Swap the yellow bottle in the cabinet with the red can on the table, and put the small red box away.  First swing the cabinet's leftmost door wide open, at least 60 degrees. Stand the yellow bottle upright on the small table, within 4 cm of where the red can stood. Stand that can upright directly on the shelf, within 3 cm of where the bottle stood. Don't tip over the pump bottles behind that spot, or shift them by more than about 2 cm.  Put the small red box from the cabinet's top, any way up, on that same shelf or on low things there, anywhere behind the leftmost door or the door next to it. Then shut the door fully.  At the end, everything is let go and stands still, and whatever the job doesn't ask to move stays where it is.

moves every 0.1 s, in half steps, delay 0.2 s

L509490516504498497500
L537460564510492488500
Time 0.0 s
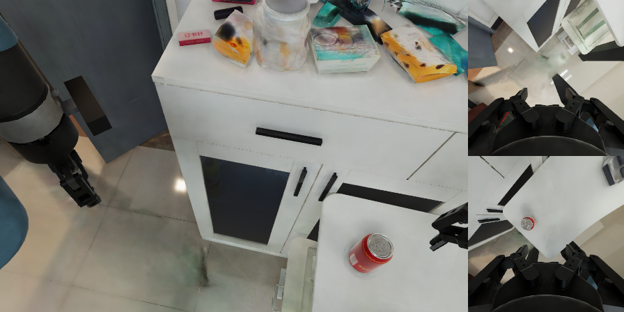C557 R588616273498600496558498419085 L441612307500600499558499418085

L571422628518486478500
L598390690524480469500
L601378728530478465500
L593378746533478463500
L572392734532480467500
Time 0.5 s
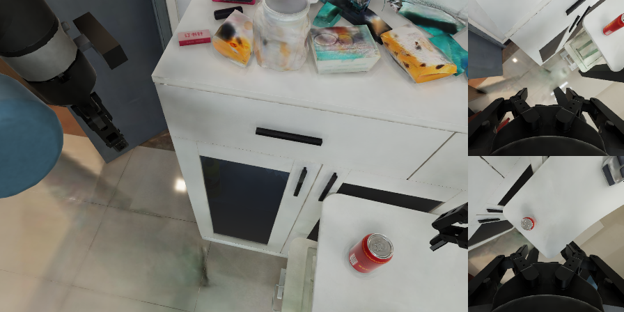C557 R588616273498600496558498419085 L454597331514598512564500424085

L550416694527484472500
L528448629517488482500
L512480559509494492500
L503498516
L500504500
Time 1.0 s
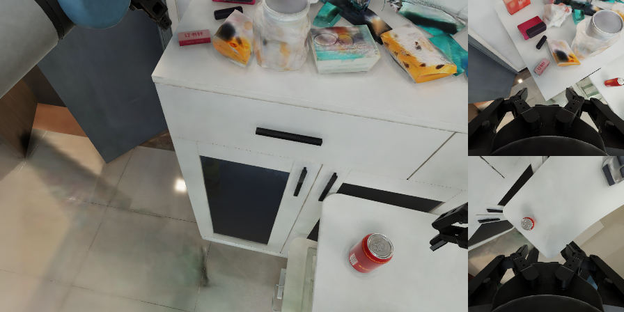C557 R588616273498600496558498419085 L467577374532588534574500432085

hold
L500504498
L500504498
hold
hold
hold
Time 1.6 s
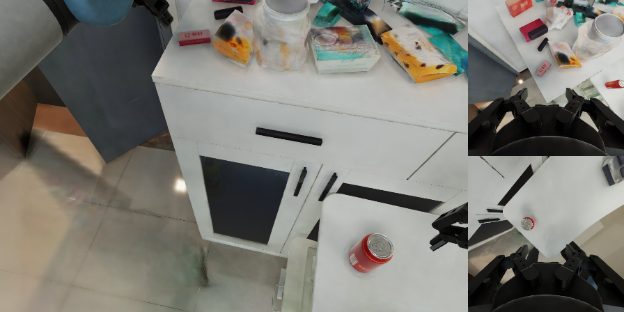C557 R588616273498600496558498419085 L467577375531588535574500433085

R501502504
R503506514502498498500
R508512527504494497500
R509520543507490494500
R510530557509486492500
R508538570510484490500
R506544578510482490500
R501550587512480489500
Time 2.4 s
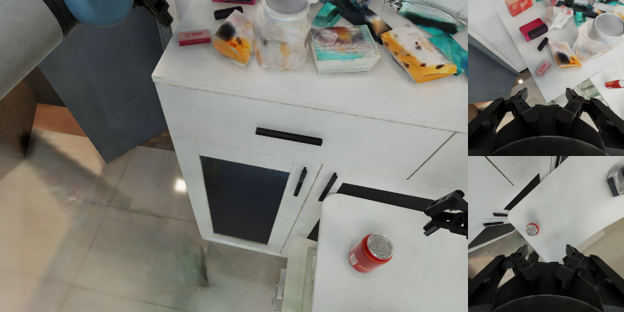C557 R590619282502600501563499422085 L467577375531588535574500433085

R494556593514478487500
R487560598516476487500
R477564599516476487500
R467566600516474487500
R458568596518474486500
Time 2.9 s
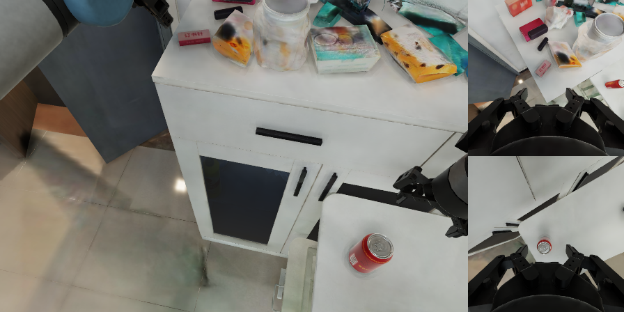C557 R590630303511598514575501434085 L467577375531588535574500433085

R449568592520474488500
R439570584520474488500
R432568577520474488500
R428566568518474488500
R426562556518476490500
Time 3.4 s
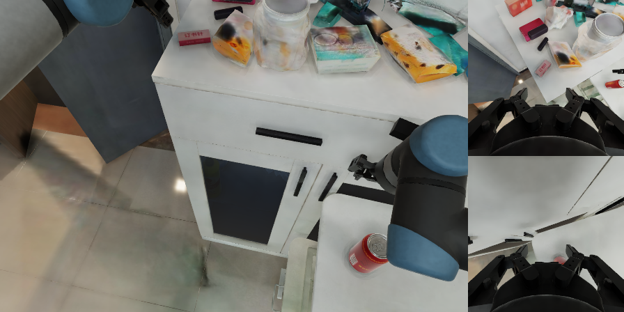C557 R579644324516593532587502450085 L467577375531588535574500433085

R424560546518478490500
R424556536518478490500
R426550527517480493500
R430544518515482493500
R437540513513484495500
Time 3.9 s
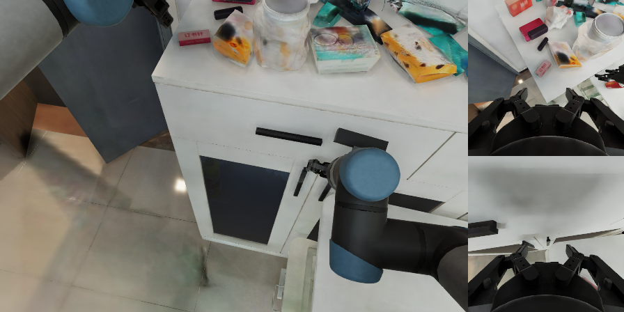C557 R563656337516585549594501467085 L467577375531588535574500433085

R446534507509486494500
R456528503507490496500
R467522499505492497500
R481516496504496499500
R491512496
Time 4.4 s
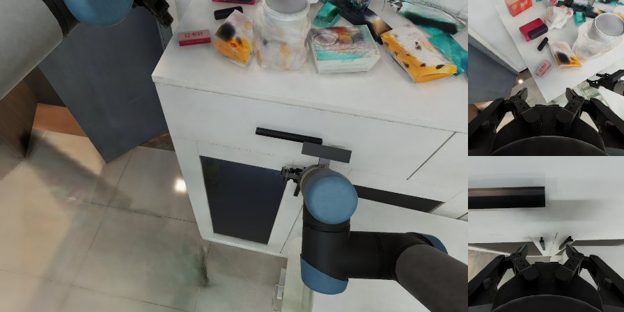C557 R550662340514579559597500477085 L467577375531588535574500433085

R497508496
R499508496
R499504496
R499504496
R500504498
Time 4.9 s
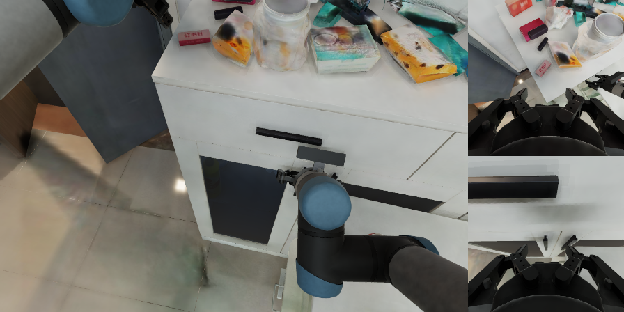C557 R549663340513579560598500478085 L467577375531588535574500433085

hold
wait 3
R499510506500500500460
R501518514500498500460
R501520516500498500460
R502518518500500500460
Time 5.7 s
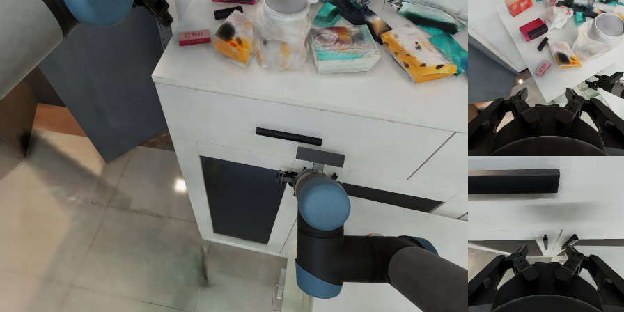C557 R549665340513579560598500478077 L467577375531588535574500433085

R500518518500500500468
R500514518502500500477
R501508514502500500488
R500502510
R500502508
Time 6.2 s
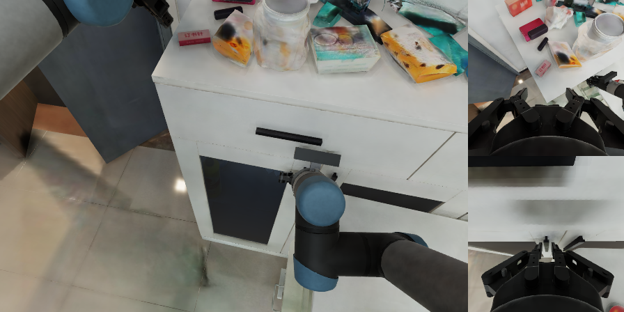C557 R549669343513579560598500479022 L467577375531588535574500433085

R499500504
hold
R500496500500500500478
R499496496500500500478
R496496493500502500478
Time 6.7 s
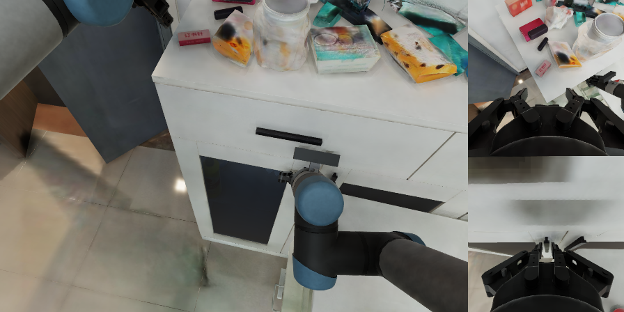C557 R549670344513579560598500479022 L467577375531588535574500433085

R498498490502504500487
R494498483502506500487
R493496477500508500487
R490498471500510500490
R488498470500510500490
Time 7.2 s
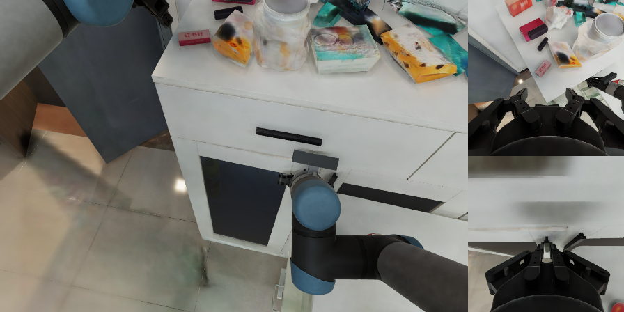C557 R548670341515579560597500476013 L467577375531588535574500433085

R487498468502510500490
R487498468500512500490
R485496468500512500490
R488498470500510500490
R486498470500510502490
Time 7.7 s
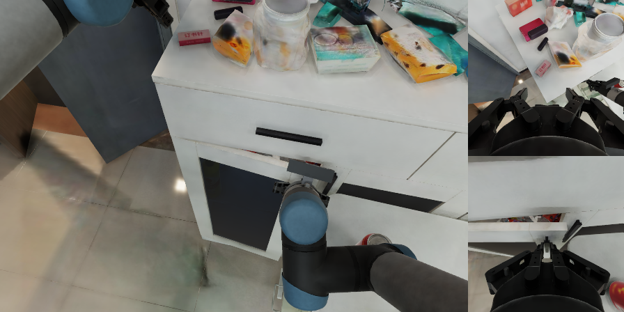C557 R545670335520579558595500468013 L467577375531588535574500433085

R486496470500510502490
R483496469500512500490
R483496469500510500490
R484496471500510500490
R488496480500506500490
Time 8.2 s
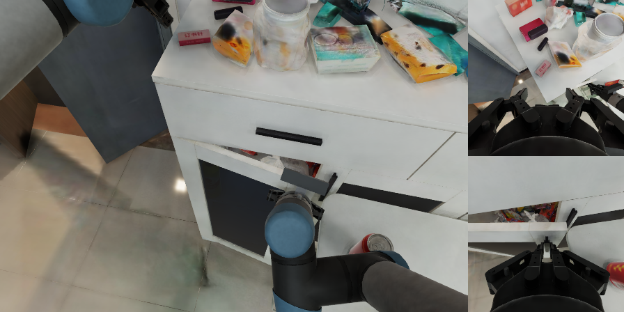C557 R542670328524579556592500460013 L467577375531588535574500433085

R491496484500506500490
R491496486502506500490
R492496489502504502515
R495496495502502500515
R498494498500500500515
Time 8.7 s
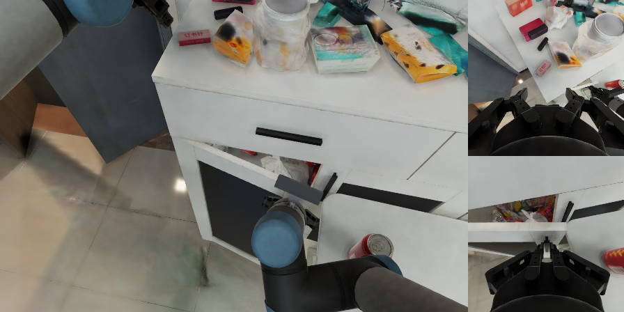C557 R540670324527579555589500455013 L467577375531588535574500433085

R498490498500500500508
R500478500
R498468502
R498460502
R498460502
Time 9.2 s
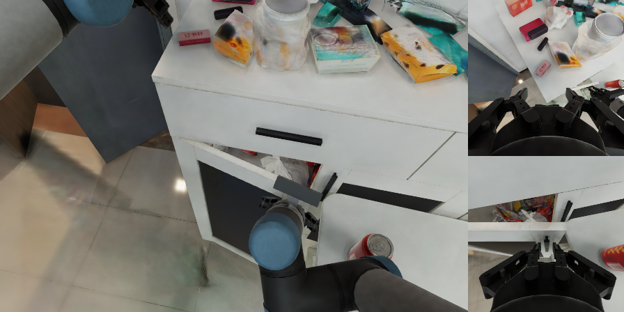C557 R540669323528579555589500455028 L467577375531588535574500433085

R500458502
R499458504
R499458504
R499460504
R502464512495498503500 L501502504500504500469
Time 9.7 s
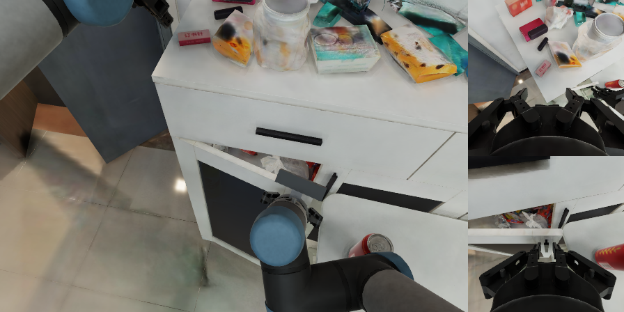C557 R539662322528579554589500455028 L467577375531588535574500433085

R504468522489496506500 L504504507500508500469
R506470527484494509500 L504506511500510500471
R506472527484494509500 L504508511500508500487
R505474524487494507500 L502506510500506500500
R508482527495496503500 L502506510500506500500
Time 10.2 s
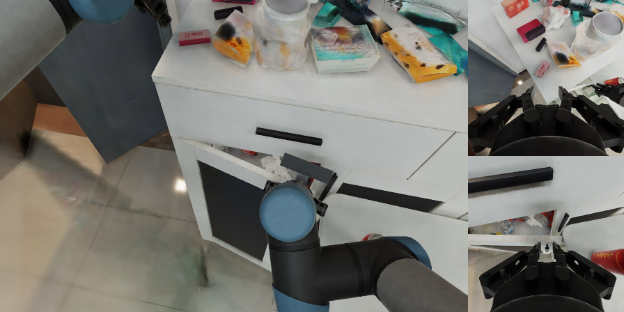C557 R540656325523584548590499457028 L468578376533588534571500430054

R508488529500494502500 L500504510
R510492537 L500506510498504500500
R510492537502494502500 L500504508498504500500
R510494537502494500500 L502506510500506500500
R511494536500494500500 L502506510
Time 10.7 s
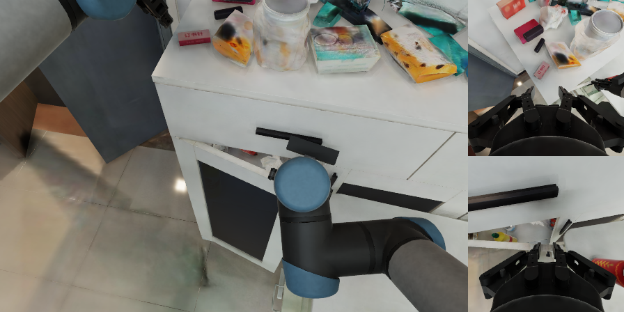C557 R542654331520587546592500461028 L468578377534588532568500427054

R510496537500494500500 L502506510500504500500
R510494537 L500506508498504500500
R505496525 L499504506
R502506518502496500500 L500506510500506500500
R497520513500492500500 L502508512500508500500
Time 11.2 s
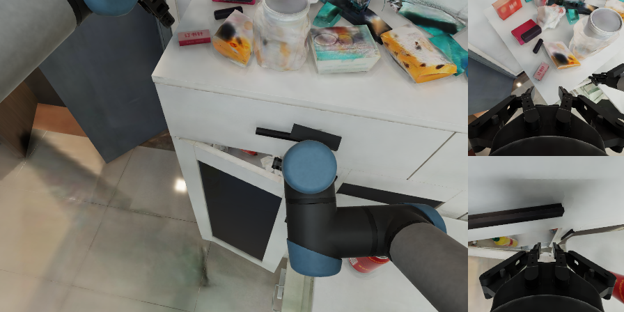C557 R544654338518587546593500464028 L469579379535588531565500424054

R495528513500490500500 L503508516500510500500
R493530514500490502500 L503508514500508500500
R496520511 L502506512
R490516502 L503510516500510500500
R482510491500496500500 L506512521500516498500
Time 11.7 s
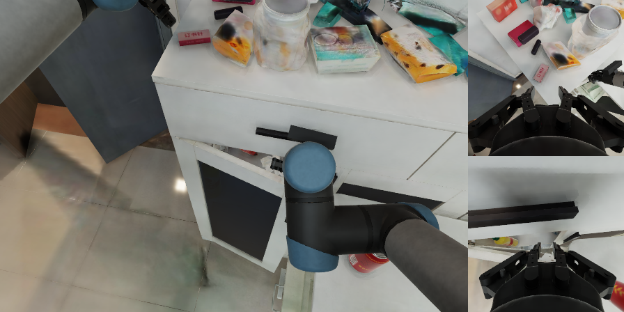C557 R543658341515587548595500470028 L470580380537588529561500421054

R484508491 L504510518500514498500
R480504494500494500500 L502508512500506500500
R474500495 L499504506500502500500
R466500493500494500500 L502506508500504500500
R466500493500494500500 L502506508
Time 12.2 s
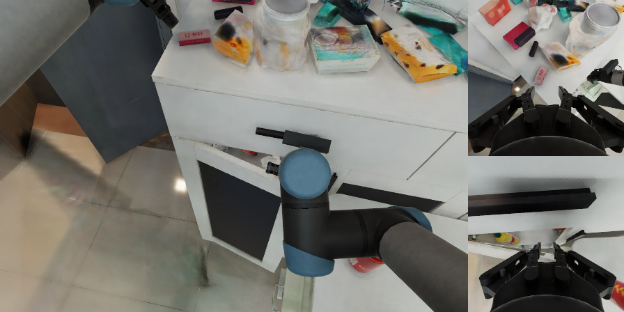C557 R540660339514587548596500473028 L471582383539588526555500416054

R466500495500492500500 L502506510500504500500
R464500493500492500500 L500506510500506500500
R464500493500492500500 L500504510500506500500
R464500493500494500500 L500506508498506500500
R475500497 L499504506
